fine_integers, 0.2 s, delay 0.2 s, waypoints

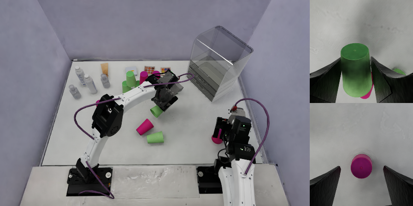R 187 -339 115, 76 -14 -64, -18 -98 0, 74. L 344 -44 80, 25 -26 -93, -77 -64 -3, 49. Camera -168 1 946, 53 -1 -85, -1 -100 0
18710,-33946,11538,27681,-2558,12980,7437,34377,-4448,8003,26829,-12671,5133,4882

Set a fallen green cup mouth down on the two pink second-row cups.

18674,-33953,11630,27619,-2546,12982,7518,39365,-5987,15003,24200,-12020,10274,521
